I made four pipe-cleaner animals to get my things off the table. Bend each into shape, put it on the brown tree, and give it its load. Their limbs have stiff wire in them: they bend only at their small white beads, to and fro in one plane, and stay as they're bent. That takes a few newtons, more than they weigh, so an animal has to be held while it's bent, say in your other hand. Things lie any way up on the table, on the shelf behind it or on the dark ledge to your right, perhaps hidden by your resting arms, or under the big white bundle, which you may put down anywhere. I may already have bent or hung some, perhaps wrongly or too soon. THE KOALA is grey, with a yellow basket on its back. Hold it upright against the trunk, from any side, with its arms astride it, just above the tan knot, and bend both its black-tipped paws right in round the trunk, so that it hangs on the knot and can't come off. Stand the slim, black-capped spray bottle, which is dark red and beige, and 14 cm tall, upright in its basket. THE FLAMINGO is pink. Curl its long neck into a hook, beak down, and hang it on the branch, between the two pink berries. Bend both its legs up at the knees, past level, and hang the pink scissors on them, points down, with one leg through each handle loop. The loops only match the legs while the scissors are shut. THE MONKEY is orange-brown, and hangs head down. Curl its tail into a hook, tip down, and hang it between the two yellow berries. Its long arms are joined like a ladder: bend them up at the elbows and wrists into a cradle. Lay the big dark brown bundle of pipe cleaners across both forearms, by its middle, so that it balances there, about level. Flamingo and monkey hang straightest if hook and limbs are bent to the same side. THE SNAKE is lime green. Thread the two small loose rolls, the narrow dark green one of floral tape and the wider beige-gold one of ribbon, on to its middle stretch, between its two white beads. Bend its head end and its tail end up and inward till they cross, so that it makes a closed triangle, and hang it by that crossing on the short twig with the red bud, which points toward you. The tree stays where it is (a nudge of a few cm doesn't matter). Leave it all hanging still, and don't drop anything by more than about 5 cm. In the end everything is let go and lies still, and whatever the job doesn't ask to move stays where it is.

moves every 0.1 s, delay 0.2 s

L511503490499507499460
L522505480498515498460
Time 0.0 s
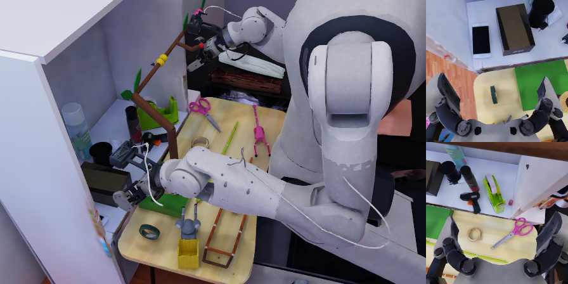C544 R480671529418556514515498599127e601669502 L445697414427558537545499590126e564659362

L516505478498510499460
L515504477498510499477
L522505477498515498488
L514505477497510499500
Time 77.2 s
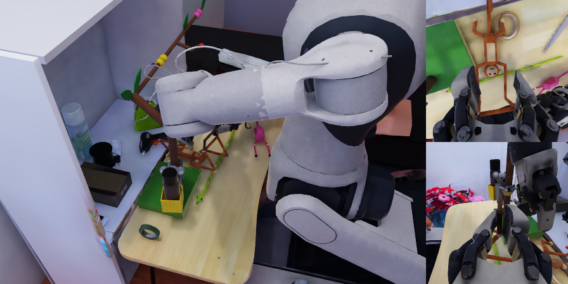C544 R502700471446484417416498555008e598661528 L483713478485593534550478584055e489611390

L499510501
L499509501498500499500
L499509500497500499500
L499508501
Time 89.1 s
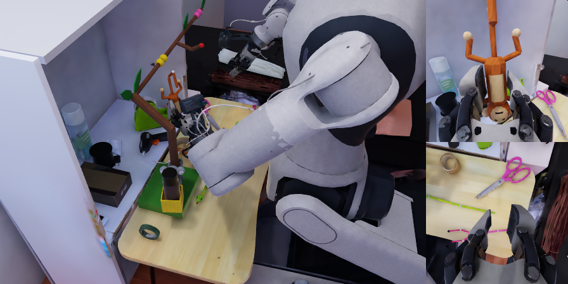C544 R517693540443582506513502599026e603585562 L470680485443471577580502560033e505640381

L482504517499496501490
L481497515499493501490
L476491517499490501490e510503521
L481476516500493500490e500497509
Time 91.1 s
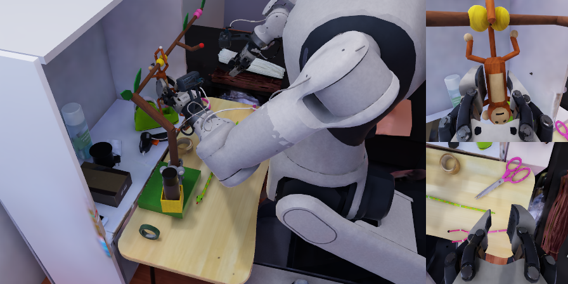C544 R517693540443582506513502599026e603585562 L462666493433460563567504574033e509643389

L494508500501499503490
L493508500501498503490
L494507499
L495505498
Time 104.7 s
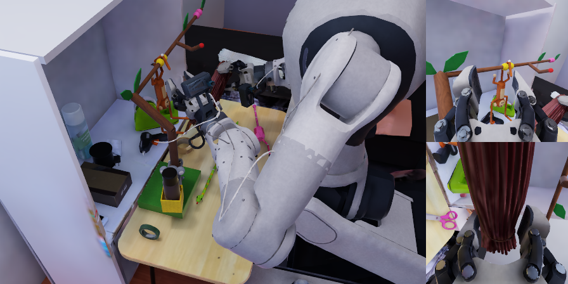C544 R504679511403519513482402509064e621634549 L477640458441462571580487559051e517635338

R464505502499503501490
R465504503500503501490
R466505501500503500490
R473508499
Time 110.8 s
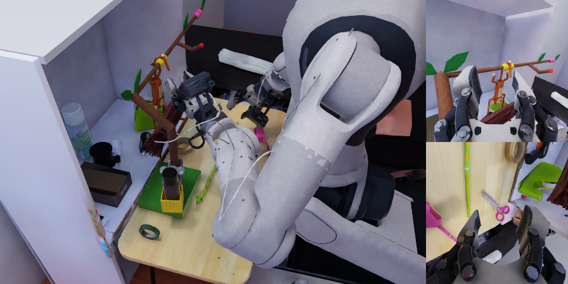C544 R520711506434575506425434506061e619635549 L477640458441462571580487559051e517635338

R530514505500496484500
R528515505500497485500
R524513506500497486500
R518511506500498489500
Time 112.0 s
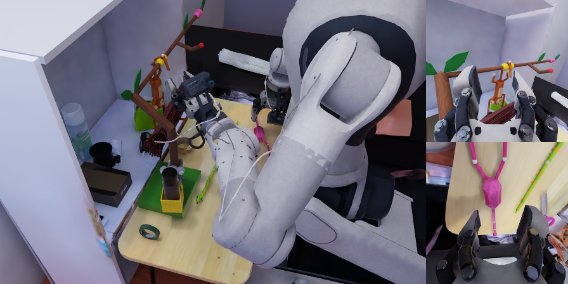C544 R544725510473596500404473498061e618629553 L477640458441462571580487559051e517635338

R505504501500499497500
R502502500
hold
hold
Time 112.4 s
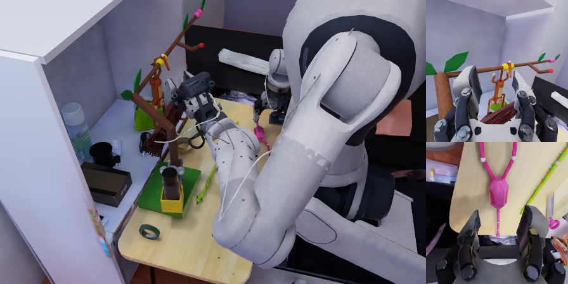C544 R546726511477597499403477496061e617630553 L477640458441462571580487559051e517635338

hold
R498512500
R496522500501501501500
R497525500
R498520499
R498511501
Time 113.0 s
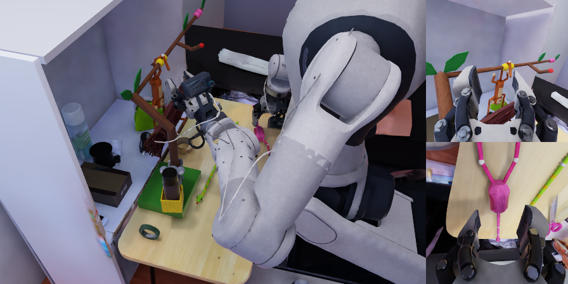C544 R545732511477597500403477496061e617634551 L477640458441462571580487559051e517635338

R498509501
R498510500
R499510500e494503500
R498508500e494502501
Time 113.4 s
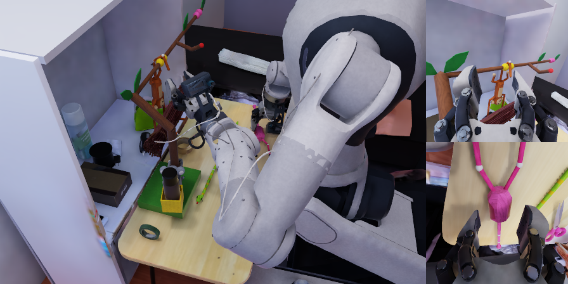C544 R544737511477597501403477497061e617637548 L477640458441462571580487559051e517635338

R498507501
R498507500
R499507500
R498506500
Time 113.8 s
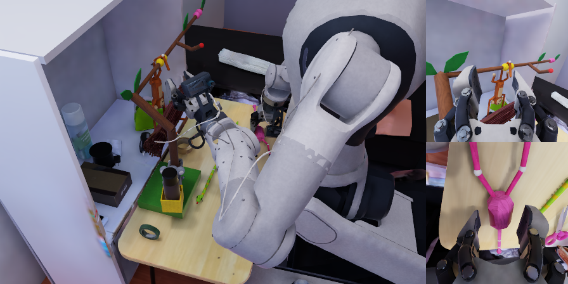C544 R544740511477597500403477497061e615639548 L477640458441462571580487559051e517635338

R499503500500501500460
R499501500500501500460
R500500500500500500460
R500500500500500500463
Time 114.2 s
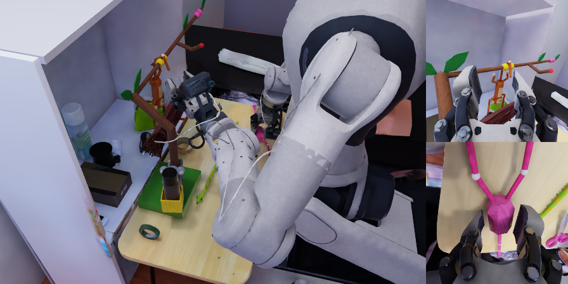C544 R543742511477597501403477497044e615640547 L477640458441462571580487559051e517635338

R500500500500500500463
R500500500500500500463
hold
hold
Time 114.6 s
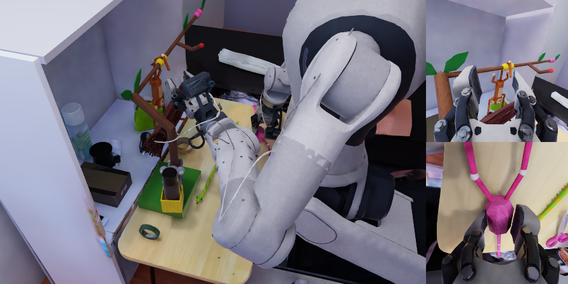C544 R543742511477597501403477497039e615640547 L477640458441462571580487559051e517635338

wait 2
R500492500 L503506503492500503477
R500485500 L506511507485500506477
R500480501 L508512509482501508485
R501479501 L508511509482501508500
R498483500498503499490 L507512509483501508500
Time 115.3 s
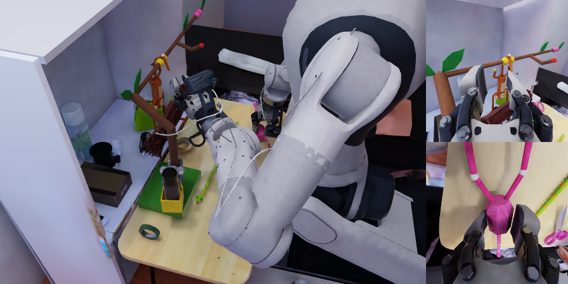C544 R543738511477597501403477498039e615639548 L478643460443469576580500560030e515633338

R496486498497507498490 L508512510483502508500e494492499
R493488498495511497490 L508512509482503509500e495493498
R492489495494513497490e494502501 L507511508483503509500
R490489496494514497490e493502501 L507511508484504509500
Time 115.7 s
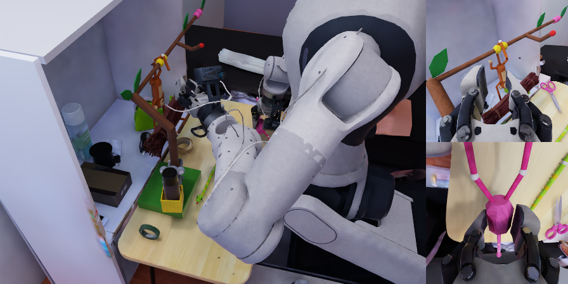C544 R543732510480598499402480505039e615636550 L481649464448483583579526555029e511628337

R490488496493513497490 L508512509484504509500
R490487496493514497490 L507512509483505510500
R490487496493514497490 L508512510484506510500e495495502
R490487494493514497490 L508511509485506510500e496497502
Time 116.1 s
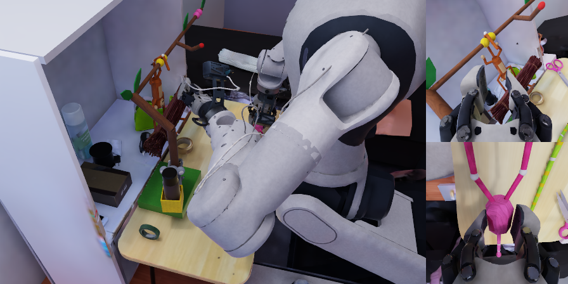C544 R541728508485599492404488527039e614637550 L484654467453497588577548542029e507624338

R490487495493514497490 L506512508485506509500
R491487494493514498490 L507511510485507510500
R491488495493514498490 L508511510485508511500
R492488493492514497490 L509511510486509510500
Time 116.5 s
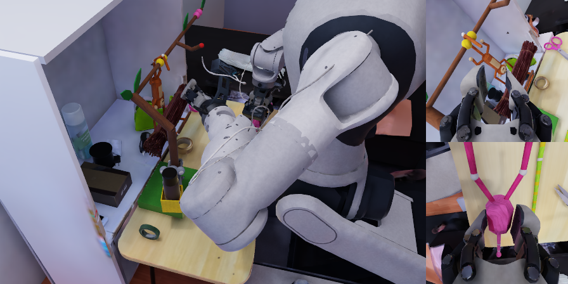C544 R538723505488598484412497547039e613639549 L486659470461512591571567522029e504621339

R492488494492515497490 L508511509486509510500
R492488495492515498490 L508511510486509511500
R493489494492514497490 L507511510487510511500
R494489493492514497490 L507511510487510510500
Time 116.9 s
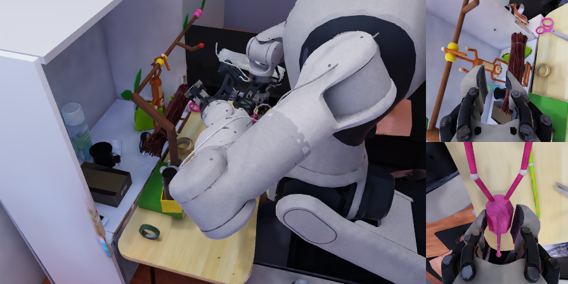C544 R535718502488596475423507564039e613639549 L489664473469526592561579498029e500618343

R493489494492514497490 L506512509487510511500e492496511
R494489494492514497490 L507512509488512511500e492497512
R494490494492514497490 L505511509488512510500
R495490494492514497490 L505511510489512510500
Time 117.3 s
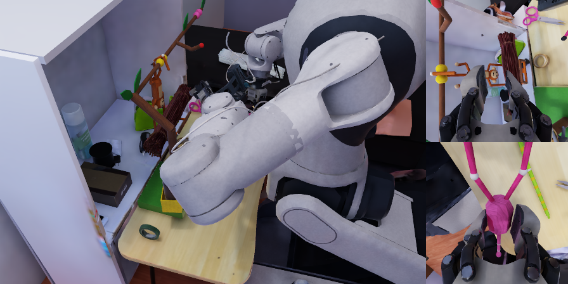C544 R533714499487593466439519576039e613639548 L493670476479540589547584474029e496615348

R495491493492514498490 L507511510489513510500
R495491493492514498490 L507513509489514510500
R496491493492513497490 L506511510490514510500
R495492494493513497490 L506512509490514509500
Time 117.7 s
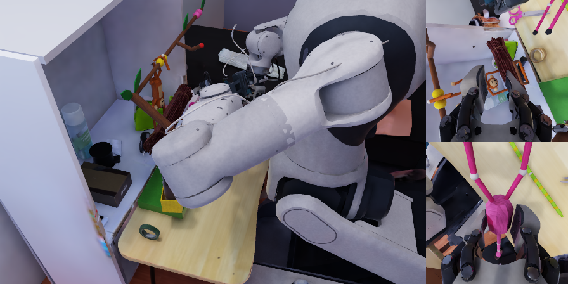C544 R531710497483589458456531584039e615640548 L495674479488552585528584453029e492612354

R495492494493513497490 L506512509490515509500
R497493494492513497490e507498498 L505513509490515509500
R497494495492513497490 L505513509491515509500
R499497498496508498490 L503507506495509506500
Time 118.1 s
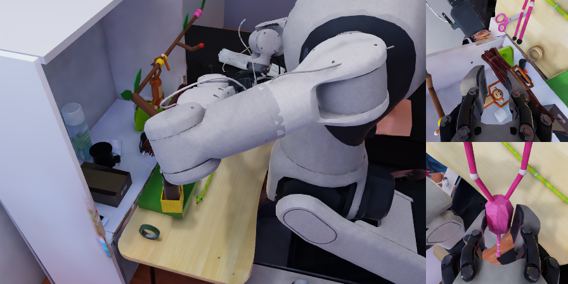C544 R529707494478585452475542587039e617640546 L498679483498563578506578437029e488608362

R499497498497507499490 L502507505496508504500
R499497497496508499490 L504509505495510505500
R499497497495507498490 L503508505495510505500
R499498499497504499490 L502505503497506503500
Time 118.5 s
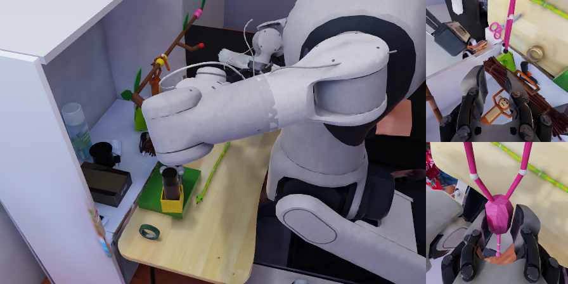C544 R528706493474582450487549586039e619640545 L499682485505569572490572432029e486605369

R499499500498504499490 L500504502497505503500
R500499500498505499490 L502506503496507503500
R500499499497505499490 L502506504497508503500e499500511
R500499498497505498490 L502506504497507503500e500500510
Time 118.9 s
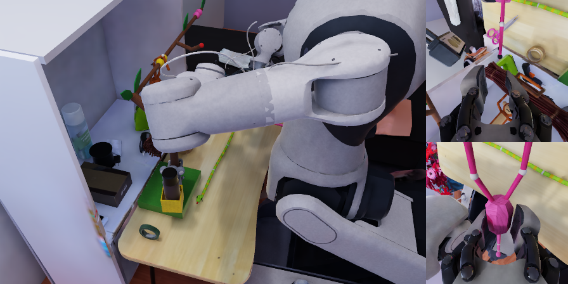C544 R528705493472581448494553585039e621640544 L500684486509573568479568430029e486603374

R499499499497505498490 L502505504497505502500
R499499500499503500490 L502502503498503502500
hold
hold
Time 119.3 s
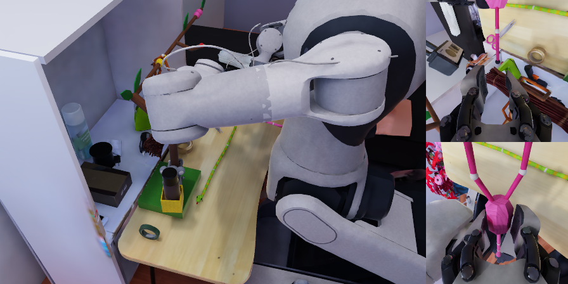C544 R528705492471579447501556583039e622641543 L501686488512576564471565429029e485602377

hold
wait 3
L501510509500501499500
L503521517
L505525518
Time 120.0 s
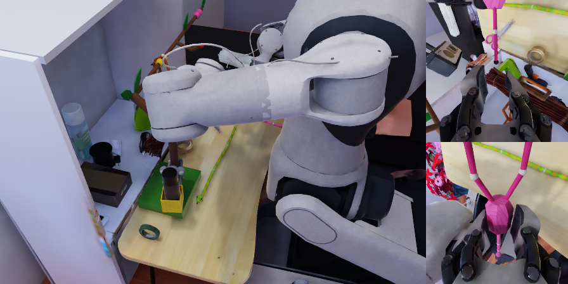C544 R528705492470579447501556583039e623641543 L501687489512576564470564429029e485602379

L505523516
L504520516
L504520515
L504520515
